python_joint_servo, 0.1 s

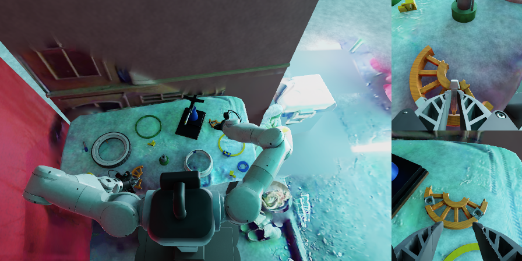R joints 6 -50 -48 -80 125 6 -19, 576 -248 79, 60 7 -80, 11 -99 0, 41. L joints -37 -24 106 -117 -67 -13 7, 266 278 35, 40 -41 -82, -73 -69 -1, 7. Camera -169 -33 1320, 50 -3 -86, -5 -100 0
right.servo_j([0.098, -0.873, -0.843, -1.390, 2.179, 0.105, -0.335])
right.gripper.move(0.041)
left.servo_j([-0.651, -0.413, 1.844, -2.042, -1.164, -0.232, 0.115])
left.gripper.move(0.007)

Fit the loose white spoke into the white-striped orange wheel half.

right.gripper.move(0.040)
left.servo_j([-0.647, -0.409, 1.851, -2.034, -1.158, -0.242, 0.109])
left.gripper.move(0.000)
